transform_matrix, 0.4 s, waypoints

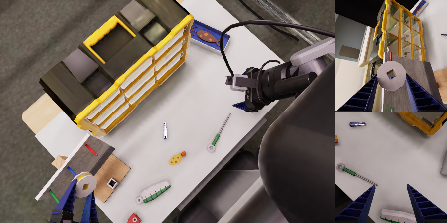R 196 -236 95, 39 34 -86, 66 -75 0, 66. L 283 239 334, 61 -72 -33, -54 -7 -84, 54. Camera 178 82 1016, 14 -14 -98, -71 -71 0
right matrix: 0.643 0.662 0.386 0.196 0.570 -0.750 0.337 -0.236 0.512 0.003 -0.859 0.095; gripper: 0.066
left matrix: -0.578 -0.540 0.612 0.283 -0.693 -0.070 -0.717 0.239 0.430 -0.839 -0.334 0.334; gripper: 0.054

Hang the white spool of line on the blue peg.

right gripper: 0.067
left matrix: -0.578 -0.540 0.612 0.301 -0.691 -0.075 -0.719 0.241 0.434 -0.838 -0.330 0.323; gripper: 0.013
